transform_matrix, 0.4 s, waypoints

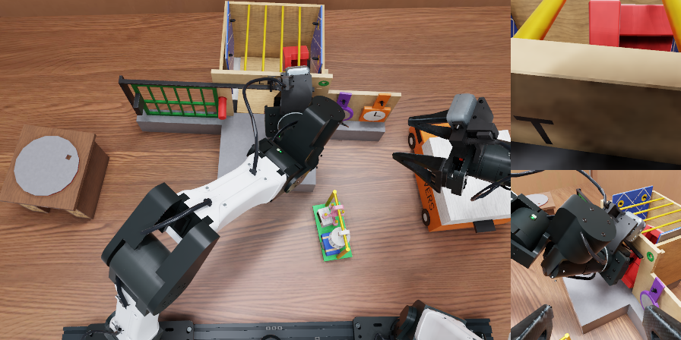R 277 -196 312, 45 82 -36, 88 -48 -1, 59. L 448 -39 147, 90 5 -43, 6 -100 1, 12. Camera 32 31 893, 33 0 -94, -2 -100 0
right matrix: 0.179 0.876 0.447 0.277 0.314 -0.482 0.818 -0.196 0.932 -0.006 -0.362 0.312; gripper: 0.059
left matrix: 0.431 0.056 0.901 0.448 0.033 -0.998 0.047 -0.039 0.902 0.010 -0.432 0.147; gripper: 0.012

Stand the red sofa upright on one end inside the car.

right matrix: 0.180 0.874 0.451 0.277 0.322 -0.485 0.813 -0.196 0.930 -0.001 -0.369 0.312; gripper: 0.060
left matrix: 0.254 0.058 0.965 0.450 -0.024 -0.998 0.066 -0.033 0.967 -0.040 -0.252 0.133; gripper: 0.000
